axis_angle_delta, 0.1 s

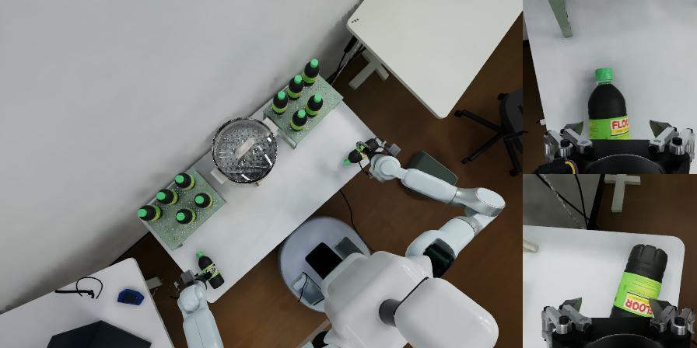R 362 -486 109, 35 -27 -89, -93 -18 -31, 89. L 442 448 103, 14 -14 -98, -22 -97 11, 90. Camera 461 86 1594, 9 -8 -99, -67 -74 0

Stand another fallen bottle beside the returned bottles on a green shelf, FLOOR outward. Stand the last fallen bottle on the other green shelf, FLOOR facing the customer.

right position: -0.3 -0.2 0.0; rotation: 0.33 0.35 -0.88 5.4; gripper: 9.0
left position: -0.8 0.1 -0.2; rotation: 0.66 0.72 0.23 3.9
